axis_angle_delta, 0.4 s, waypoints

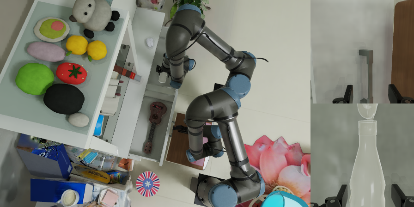R 417 -454 122, 10 7 -99, -100 -1 -10, 66. L 239 -48 213, 71 0 -71, -71 0 -71, 54. Camera 331 201 1658, 6 -26 -96, -97 -23 0

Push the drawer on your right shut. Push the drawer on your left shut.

right position: 0.1 -0.2 4.1; rotation: 0.10 -0.99 -0.08 0.6; gripper: 6.6
left position: 0.0 0.0 0.0; rotation: 0.08 -0.79 0.61 0.1; gripper: 5.4
